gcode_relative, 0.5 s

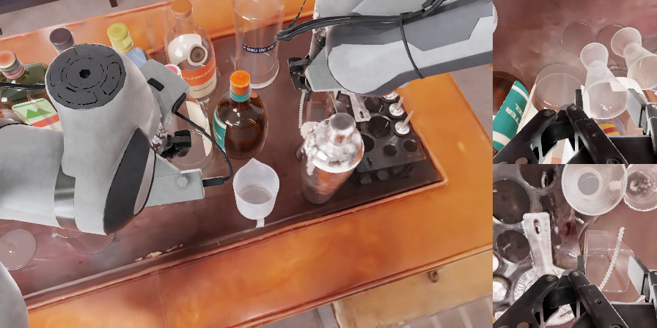R 545 -265 91, 0 0 -100, 23 97 0, 47. L 500 51 106, 23 -4 -97, 16 99 0, 47. Camera 153 -3 761, 40 -12 -91, -29 -96 0

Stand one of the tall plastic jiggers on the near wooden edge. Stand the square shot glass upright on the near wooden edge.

T1 G91 G1 X6.6 Y21.3 Z48.4 A0.0 B0.0 C-0.1 S7.4
T2 G91 G1 X-0.4 Y-0.2 Z0.2 A0.0 B0.0 C0.0 S7.1
